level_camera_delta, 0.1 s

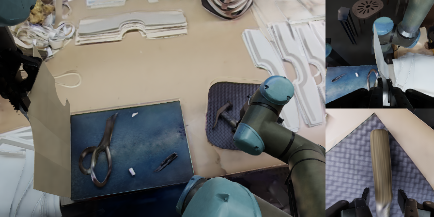R 276 868 257, -1 100 0, -69 -1 -72, 50. L -262 434 176, 4 90 -44, -100 0 -10, 9. Camera 899, 0 94 35, 100 0 0

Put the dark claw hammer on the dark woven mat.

R500464501500500499477 L500500500500500500491
